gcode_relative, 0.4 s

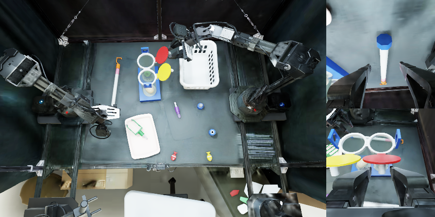R 184 -45 237, -5 79 -61, 100 7 0, 33. L -17 262 70, 44 -2 -90, 6 100 1, 46. Camera -320 -10 1021, 29 0 -96, -1 -100 0

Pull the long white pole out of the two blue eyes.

T1 G91 G1 X0.0 Y-0.1 Z0.0 A0.0 B0.0 C0.0 S34.4
T2 G91 G1 X21.7 Y1.5 Z-28.5 A0.5 B-0.4 C0.1 S45.8
